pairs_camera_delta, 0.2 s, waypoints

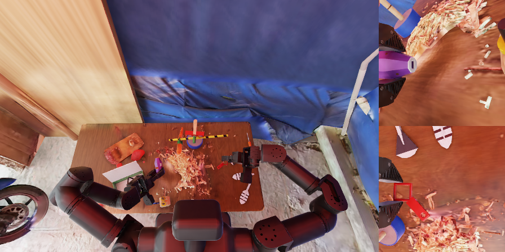R 217 198 1147, -32 21 92, -94 -20 -28, 32. L -182 274 1208, 41 -28 87, -86 19 47, 44. Camera 1268, -1 -44 -90

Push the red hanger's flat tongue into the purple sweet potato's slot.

R: position x=-13 y=+6 z=-15 rotation rx=+0.8 ry=-0.7 rz=-1.0 grip=-31 | L: position x=+0 y=+11 z=+1 rotation rx=+2.6 ry=+1.8 rz=+2.3 grip=-44
